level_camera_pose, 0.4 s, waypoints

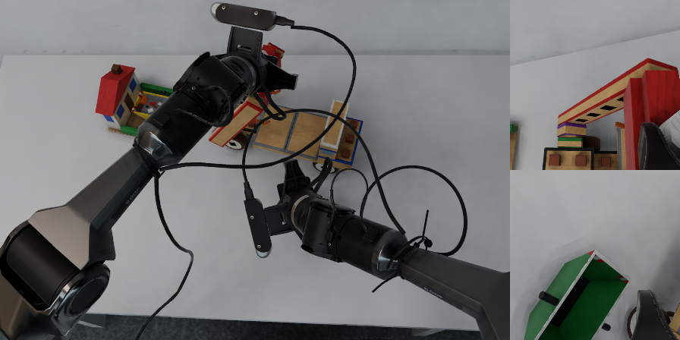R 18 735 284, -19 83 53, -21 -56 80, 24. L -25 592 452, 22 71 67, 95 0 -30, 21. Camera 849, -5 91 41, 100 6 0
R505684321481583553479444580024 L494648363522571567595500470021

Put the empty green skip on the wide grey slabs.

R514686312468583545524461589023 L494648363521571567595500470000
